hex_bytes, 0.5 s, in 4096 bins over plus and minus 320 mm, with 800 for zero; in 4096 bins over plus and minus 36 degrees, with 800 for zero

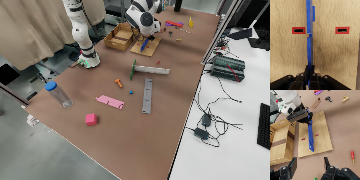R 80 553 929, 7 70 71, 82 36 -44, 60. L 131 788 1300, 0 100 -1, -91 0 41, 7. Camera 858, -2 81 59, 100 2 0

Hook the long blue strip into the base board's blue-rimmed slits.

800800800800800800519837800808800800800FFA
